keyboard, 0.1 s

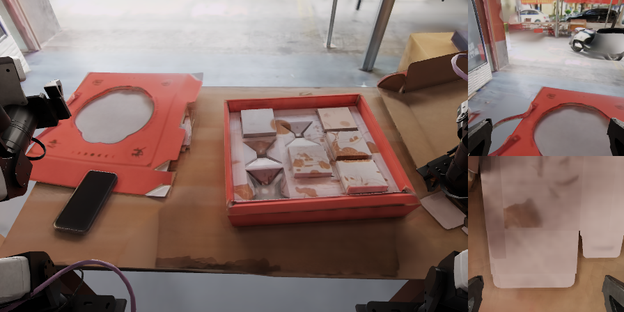R 423 539 362, 21 98 5, 35 -3 -94, 89. L -401 341 512, -18 2 98, 98 -1 18, 86. Camera 579, -2 73 69, 100 3 0

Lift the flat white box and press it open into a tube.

R> f3
